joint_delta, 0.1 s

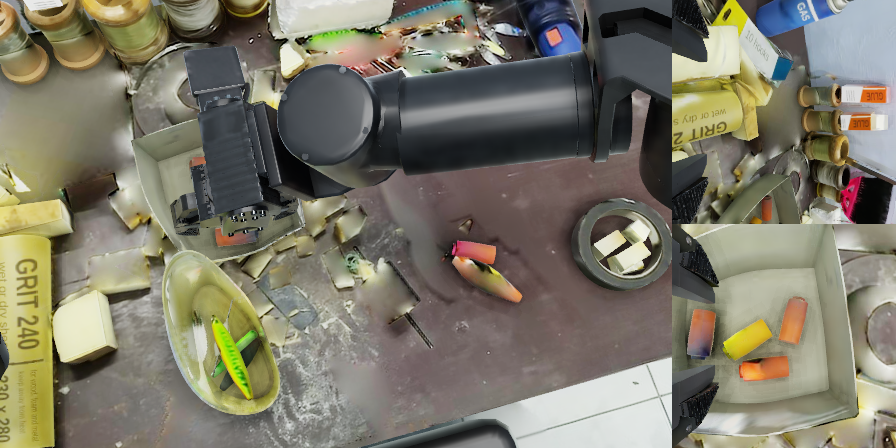R joints -82 -20 101 -92 -155 9 -65, 435 50 33, 17 12 -98, -3 -99 -13, 59. L joints 19 9 28 -154 -13 72 -55, 374 331 144, 79 -22 -57, -26 -96 0, 82. Camera 167 -3 767, 30 -8 -95, -26 -97 0

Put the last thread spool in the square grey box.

R489490492485483500486501
